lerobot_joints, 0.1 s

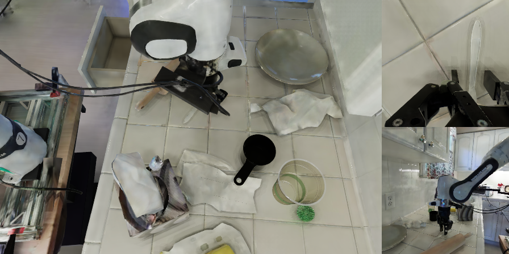R joints 13 11 -7 -124 3 134 -48, 556 57 20, 0 0 -100, -79 62 0, 39. Camera 508 -305 595, 3 45 -89, 100 -6 0
{"j1.pos": 13.1, "j2.pos": 10.6, "j3.pos": -7.5, "j4.pos": -123.5, "j5.pos": 2.6, "j6.pos": 134.3, "j7.pos": -48.2, "grip.pos": 45}

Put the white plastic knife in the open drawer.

{"j1.pos": 13.3, "j2.pos": 10.8, "j3.pos": -7.3, "j4.pos": -124.9, "j5.pos": 2.7, "j6.pos": 136.3, "j7.pos": -48.2, "grip.pos": 46}
